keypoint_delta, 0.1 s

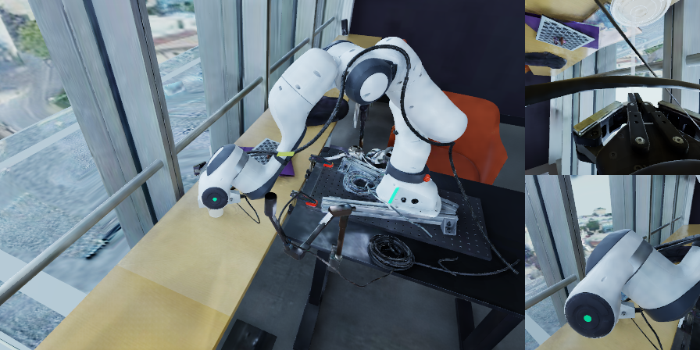R -180 658 907, -18 34 93, -98 2 -19, 5. Camera 935, 0 62 78, 100 0 0

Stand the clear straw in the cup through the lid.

R492507506494492501504491503
